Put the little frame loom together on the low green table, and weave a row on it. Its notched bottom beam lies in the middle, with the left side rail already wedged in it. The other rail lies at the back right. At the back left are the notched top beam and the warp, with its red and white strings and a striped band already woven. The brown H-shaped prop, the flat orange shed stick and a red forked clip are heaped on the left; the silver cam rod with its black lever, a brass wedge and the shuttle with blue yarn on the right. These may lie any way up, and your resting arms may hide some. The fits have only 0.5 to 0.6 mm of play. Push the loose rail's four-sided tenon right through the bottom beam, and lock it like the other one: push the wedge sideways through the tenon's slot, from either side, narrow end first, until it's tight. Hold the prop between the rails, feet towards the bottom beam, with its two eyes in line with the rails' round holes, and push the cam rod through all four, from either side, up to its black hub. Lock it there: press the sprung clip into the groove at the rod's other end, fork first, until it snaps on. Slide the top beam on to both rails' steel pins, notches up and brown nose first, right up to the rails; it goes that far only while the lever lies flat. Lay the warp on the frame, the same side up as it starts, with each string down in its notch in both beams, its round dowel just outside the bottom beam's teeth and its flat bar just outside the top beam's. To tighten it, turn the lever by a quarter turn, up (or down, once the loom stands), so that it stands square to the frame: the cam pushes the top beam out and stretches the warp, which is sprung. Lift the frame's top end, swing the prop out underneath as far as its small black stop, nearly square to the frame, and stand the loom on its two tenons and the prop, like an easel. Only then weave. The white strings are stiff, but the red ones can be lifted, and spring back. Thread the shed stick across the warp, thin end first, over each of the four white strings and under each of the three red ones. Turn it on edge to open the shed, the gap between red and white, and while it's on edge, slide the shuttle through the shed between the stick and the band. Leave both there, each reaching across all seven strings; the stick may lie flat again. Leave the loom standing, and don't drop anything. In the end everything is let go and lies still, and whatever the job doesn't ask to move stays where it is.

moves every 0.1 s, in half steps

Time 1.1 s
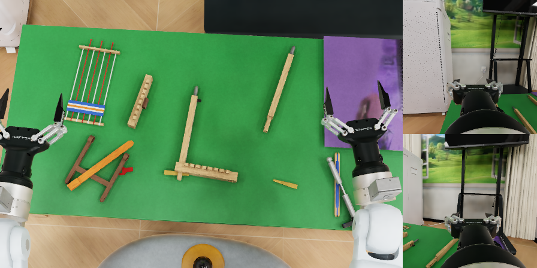C575 R578748344487498599599495513102e571747180 L423735335510509599599500490102e422742171

R496498484490502499460 L505500491488500501460
R493496471478504498460 L510498485476500500460
R488500441459506494460 L519500470458500502460
R486510419445506494460e539470448 L526514459442500502460e339442541
R480514402437508494468e547472465 L535520450434500505469e196332594
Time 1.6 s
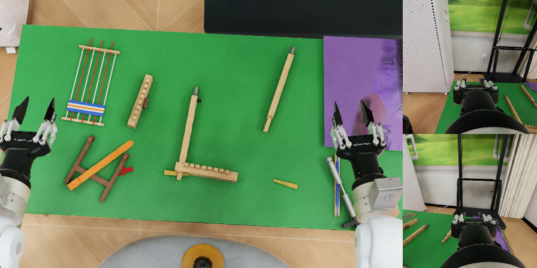C575 R576754331493534594600497508044e578742173 L425738330509538592600494493042e408737177

R477524398431508493480 L547558433417506511481e179268658
R471526396429506495493 L558598399397506513494e232250711
R478564370407506492500e829238643 L559622371379506517500e295262753
R480592331384508490500e768236681 L555642337370506524500e364312757
R497610293366510486500e710248703 L538656307363506532500e429378745
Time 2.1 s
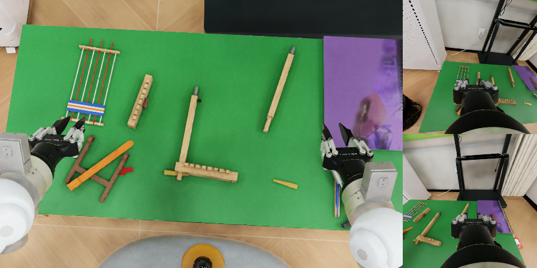C575 R566755321491564577600508505031e614721184 L442750321517575564599485492030e372712205

R518616265357512483500e657270695 L515652291373504537500e465408707
R542614244353512479500e613302675 L506638290387504538500e481404685
R561594252369512475500e578334635 L496600327417504533500e488416640
R571568273387512478500e554366597 L488572367443502528500e496434595
R567536334422508480500e534404559 L484538427470502517500e499462550
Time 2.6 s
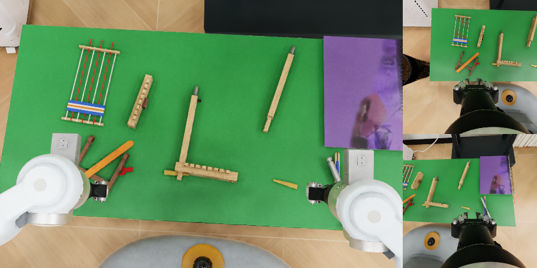C575 R562771293493596528600507498031e630700208 L447771290503599512600497496030e368698234

R551510408456506484500e519442530 L492510481493502507500
R525496485491502493500 L494500503
R502496504
hold
hold
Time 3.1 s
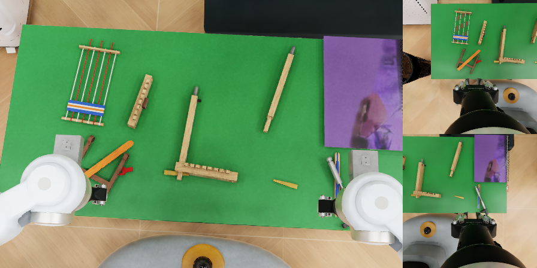C575 R568773281500600509600500495031e632692212 L446772287501600509600500495030e368697236

hold
R496506517502502500500 L510504503502510500500
R491510533 L521508504506522497500
R483520566506506499500 L545518509512540495500e503498512
R477528591510510499500e475528569 L558524514516554496500e500458540
R469534610510512501500e467528586 L570530519516566494500
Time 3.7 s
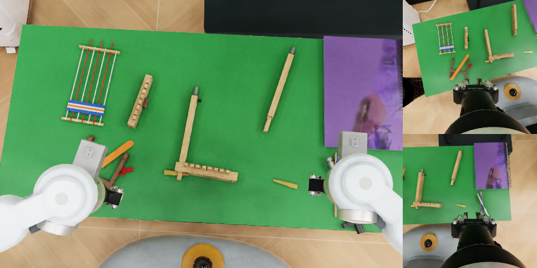C575 R565777295501599514599500490031e627699222 L456776291509598518593498464030e369693241

R472534622510512499500 L569530525517572492500
R469536626512514499500 L570536533517580490500e521382588
R469538624510514499500 L576540532517586488500e528414579
R468538622510514499500e445514590 L574542533517586488500e533450567
R469536626510514499500e445500592 L572542535514580484500
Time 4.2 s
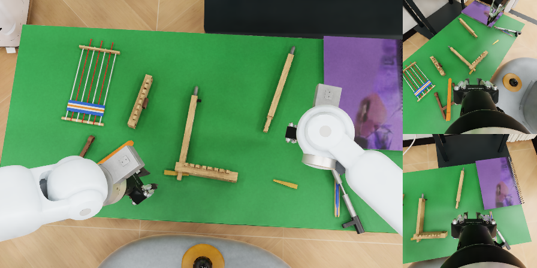C575 R557786326504597524598501478031e614707242 L478783299535592519550499413030e375675259

R475534627512512495500 L574540535508574483500
R473534625512512495500 L572538539506570483500
R474536613510512497500 L568532537504564483500
R475532607508512499500e429492572 L562532534502558484500
R484524582506510499500e448480560 L545522525501542488500
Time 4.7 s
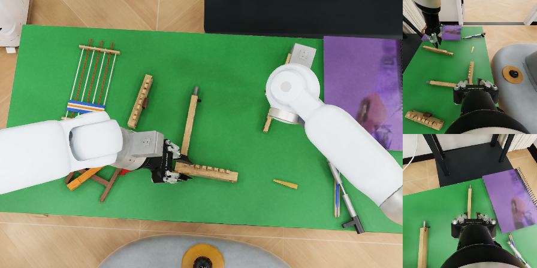C575 R550794352509595531595501470031e599709259 L496789304555584497495499400030e387675274

R496512561506508495500 L528518515501528494500
R501506530 L511512505500514498500
R497504510 L502508500
L498504500
hold
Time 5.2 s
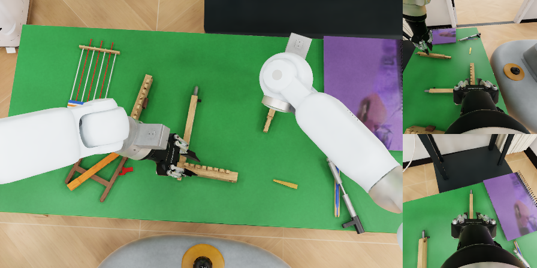C575 R550796360512594533594500467031e593708264 L500791307556582490482500402030e393676279

R496500500
R496500500
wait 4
R500510504 L510514499
R501520508 L520526498
R505528508 L528538497
R507534505 L530542499
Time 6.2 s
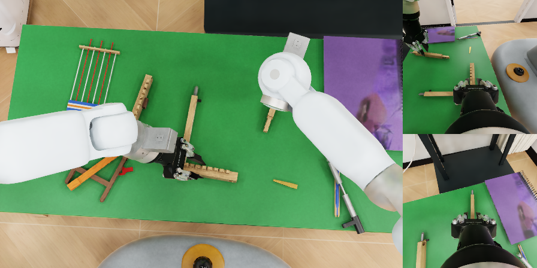C575 R550799362511593534594501467031e592708265 L504797306556582489482500402030e397680281

R506528503e493490511 L524532500
R506522501e497486510 L516522500
R509510505 L509510505
R504506504 L506506503
L504500504
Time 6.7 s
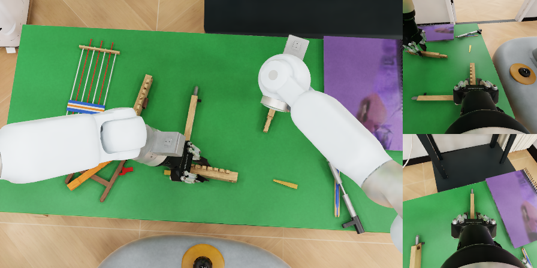C575 R551803363511594533594500467031e591707266 L507802305556582489482500402030e400683283

L504498502
L502498504
L502498504
L502498502
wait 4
R500500500498500500469 L500500500500498500469
R500500500498500500469 L500500500500498500469
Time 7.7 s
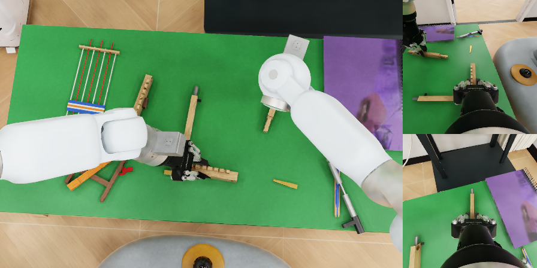C575 R551803362512594533594500467021e590707267 L507802306556582490482500402020e400683283

R500498500500500500479 L498500498500500500480
R500498500500498500487 L498500500500500500481
R502500500500500500487 L498500500500500500480
R504500500500500500487
hold
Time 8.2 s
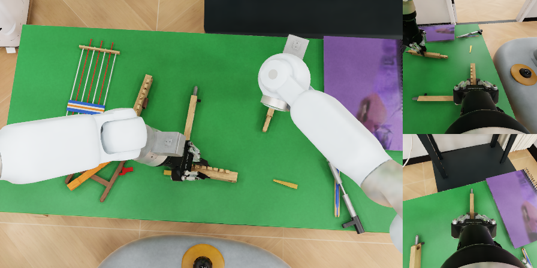C575 R551803363511594533594500467014e591707267 L507802306556582490483500402020e400683283

hold
hold
hold
R498484500 L494500501
R498468500 L488500501
R483468492500498500490 L484500504
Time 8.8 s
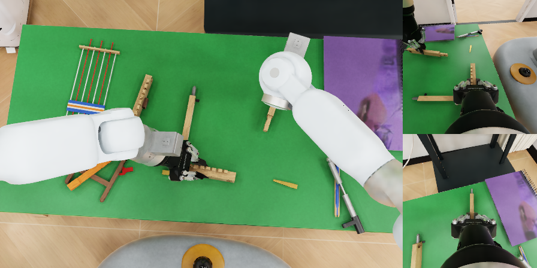C575 R550800362511594532594500467014e591706266 L506802306557582490483500402020e399683282

R466476481502494500490 L480500504
R436492460502488502490 L483500506
R418502446500486500490e498504498 L486500505
R403508434498484500490e488508503 L492500503
R393504435500482500490 L492500505
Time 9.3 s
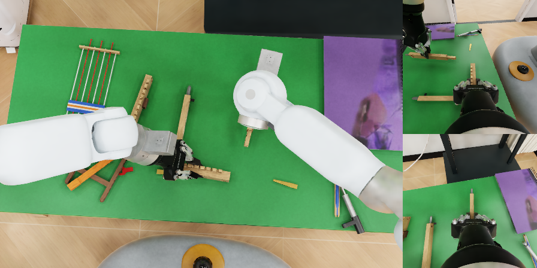C575 R534798352508594534597500476014e591707266 L503802306556582490483500402020e398682281

R406506443500484500490 L494500505
R422514448498488500490 L496500502
R458522464500494500490 L496500504
R479530474 L498500504
R494524484
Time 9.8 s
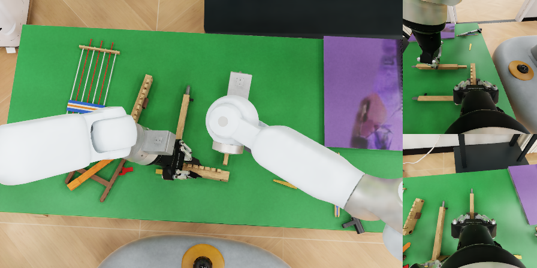C575 R521801343506593535599500483014e588710266 L502802306556582490483500402020e397682281

R497512490
R498502498
hold
hold
R496502498
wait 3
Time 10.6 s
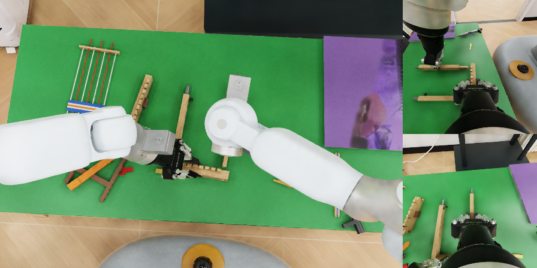C575 R521802342506594535599500483014e588711266 L502802306556582490483500402020e397682281

hold
R500504498498500502490
R500506496
R501504490
R501502486
R500502482
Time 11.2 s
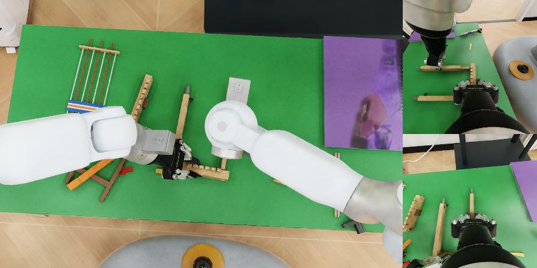C575 R520803340504594534599502483014e588711265 L502802306556582490483500402020e397682281

R500502482
R501500476
R499502468
R495504472e508490501 L496502504
R491506469e506490503 L495502509
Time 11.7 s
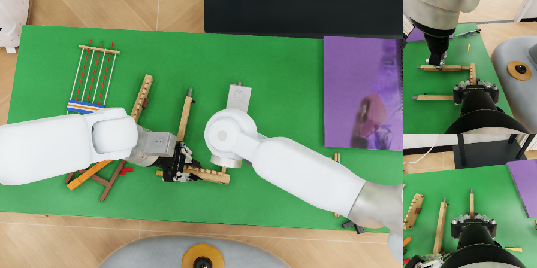C575 R521802337506593536598501482014e590711264 L503802304556582488481499402020e398682281

R491506467 L497500512
R488506465494496501490 L495500515
R489506467494496501490 L496500519
R486508463494498503490 L496500521
R486510461494498503490 L496500523504496502490
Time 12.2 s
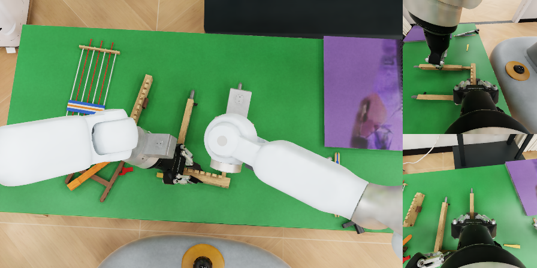C575 R521801335506593537598501481014e591710264 L503802303556582487480498402020e398682281

R486512457494496501490e504494502 L495500525504496502490
R484514457494496501490e502490504 L495500527504496502490
R482516460492494503490 L495500527504496502490
R482516464490494503490 L495500529506494501490
R484516463490496503490 L495500531506494501490
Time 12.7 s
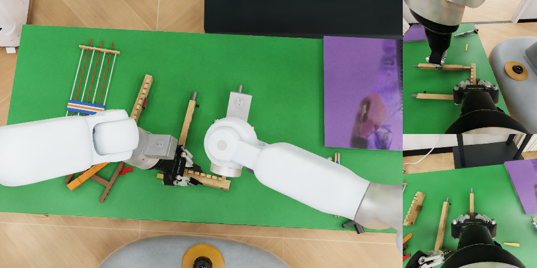C575 R521801334506593537598501481014e592708265 L503802302556582486480497402020e398682281

R484516465492496501490 L495500531506494501490
R483514468492496503490 L495500533506494499490
R483514468492496503490 L495500533506494499490
R483514468492496503490 L495500533506494501490
R483514468492496503490 L495500533506494501490
R483514468492496503490 L495500533506494501490
R483514468492496503490 L495500533506494501490
R483514468492496503490 L495500533506494501490
R483514468492496503490 L495500533506494501490
R483514468492496503490 L495500533506494499490
R485514471492496503490 L495500533506494499490
R487512475492496503490 L495500533506494501490
R488510479492496503490 L495500533506494501490
R490506483492496501490 L495500533506496501490
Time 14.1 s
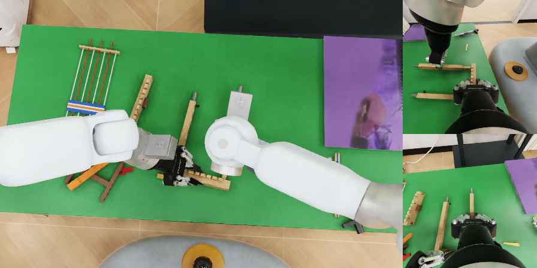C575 R521801334506593536598501481014e592708265 L503802302556582486480497402020e398682281

R493504487494496501490 L495500533506496501490
R493502491 L493500533506494501490
R493502491e501484510 L491500533506494501490
R495502490e501482512 L491500531506494501490
R495502492 L491500531506496501490
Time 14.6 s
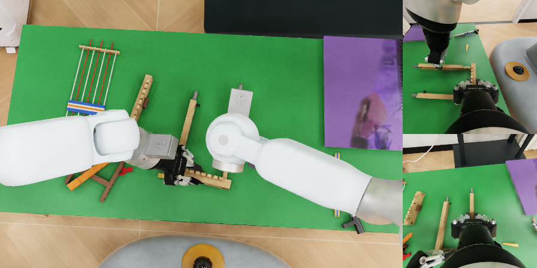C575 R521801335505593535598501482014e592706266 L503802302556582487480497402020e398682281

R495502492 L491500529506496501490
R495502492 L491500529506496501490
R495504490 L493500527504496502490
R495504488 L493500525504496502490
R495504488 L493500525504496502490
R495504488 L493500525504496502490
R495504488 L493500525504496502490
R495504488 L493500525504496502490
R495504488 L493500525504496502490
R495504488 L493500525504496502490
R495504488 L493500525504496502490
R495504488 L493500525504496502490
R495504488 L493500525504496502490
R495504488 L493500525504496502490
R494506501494498501490 L493500525504496502490
R495508511490498501490 L493500525504496502490
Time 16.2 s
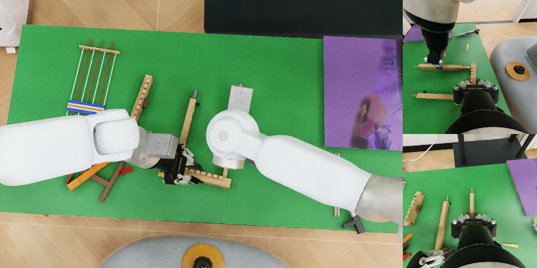C575 R521801336505594533599501483014e591705267 L503802303556582487481498402020e398682281

R496508521488498503490 L493500525504496502490
R497508526488500503490 L492500521
R500508522492500501490 L495500511
R500506520
R501504512 L501500494
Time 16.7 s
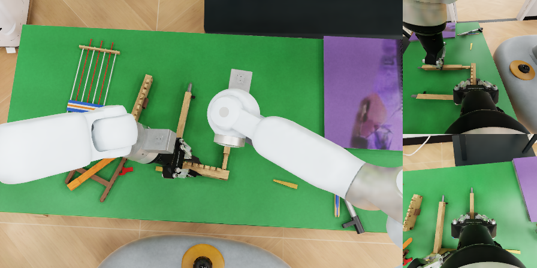C575 R520803340503596527599501484014e587705270 L502802307556583491483500401020e398682281

R503500506 L501500492
L501500494
L501500494
L501500494
L502500496
L502500496
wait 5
L498500496498500496490
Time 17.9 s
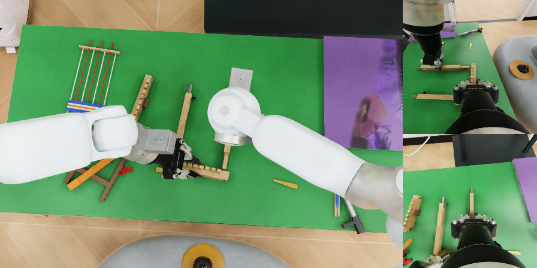C575 R521803341503596527599501484014e587705270 L502802307556582490483500402020e398682281

L495502492495500494490
L491504493494500497490
L491504491494500497490
L493504489494500497490
L492506485492502497490
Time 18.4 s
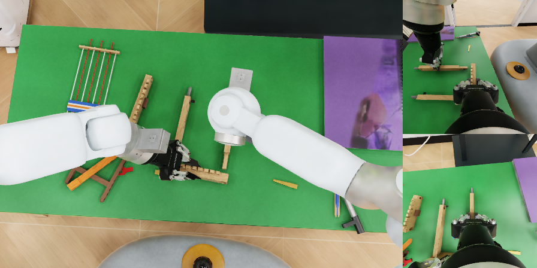C575 R521803341503596527599501484014e587705270 L502801305560579486481497402020e396683280

L492506483492502497490
L492506483492500497490
L492506481491500495490
L492506483491502495490
Re499490506 L490506483492502497490
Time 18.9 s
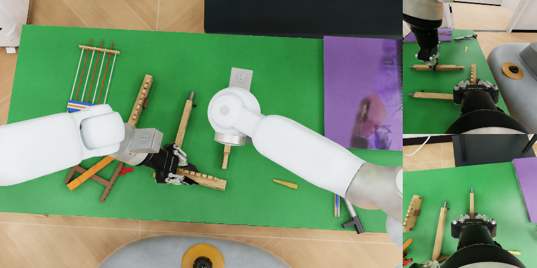C575 R521803341503596527599501483014e587704270 L501801302563575480479492403021e396684279

Re499490506 L492506483492500497490
L492506481492500497490
L492506483492502497490
L492506485492502497490
L492506485494500497490
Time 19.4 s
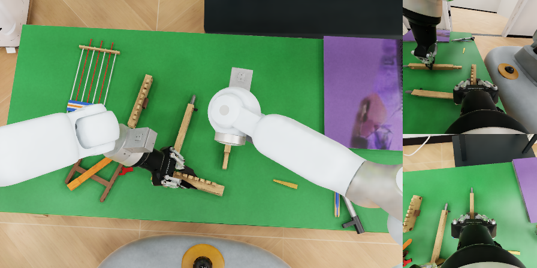C575 R521803341504596527599501484014e587703271 L500801299566571476478488403021e395685279

L492508481492502497490
L492506479491502495490
L492508485492502497490e495516492
L492506483492502497490
L492506485494500497490
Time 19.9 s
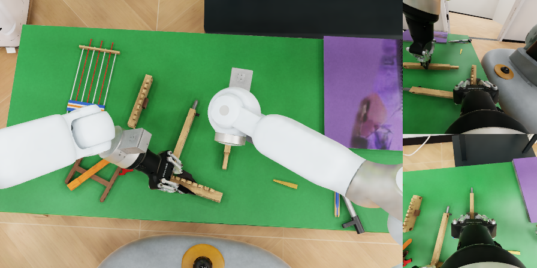C575 R521803341504596527599501483014e587703271 L499801296568567471475484404022e394688277

L492506483492500497490
L492506481492502497490
L492508483492502497490
L492508481492502497490
L492508483492502497490
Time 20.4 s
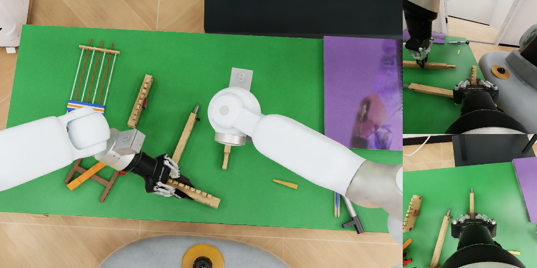C575 R521803341504596527599501483014e587703271 L498801293571562467473480406023e394690276

L494508483492502497490
L494508483492502497490
L492508479492502497490
L492508479492502497490
L492508481492502497490
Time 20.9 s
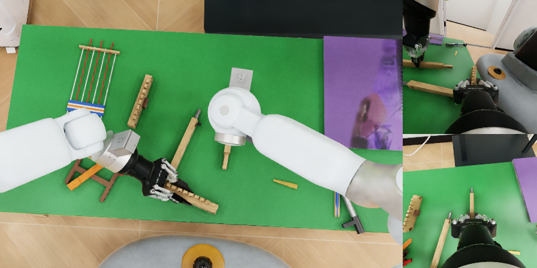C575 R521803341504596527599501483014e587703271 L497800290574556462471476407024e394693276

L492510483492502497490
L492510481492502497490
Re499490506 L492510479492502499490
Re499490506 L492510479492502499490
L492510479492502497490
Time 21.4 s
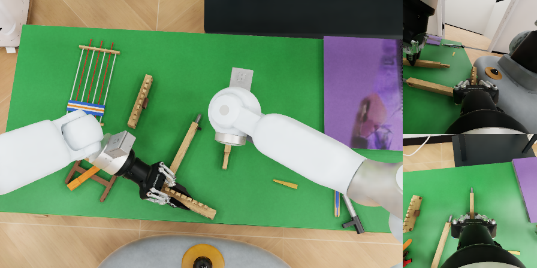C575 R521803341504596527599501483014e587702271 L496800287575551459469473409024e395695275

L492510481492502497490
L492510481492502499490
L490510479492502499490
L490510479492502497490
L492510481492502497490
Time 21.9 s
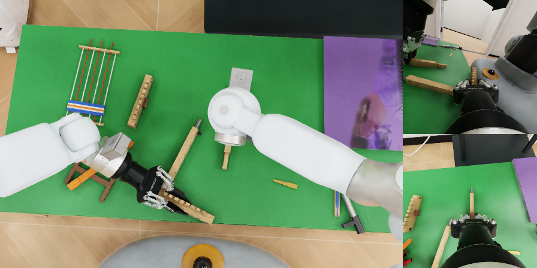C575 R521803341504596527599501483014e587702271 L495800284577545455466469411025e396698275

L492512481492502499490
L489514475492504499490
L489516471490504499490
L489518469490504499490
L487520467490504499490e503526490
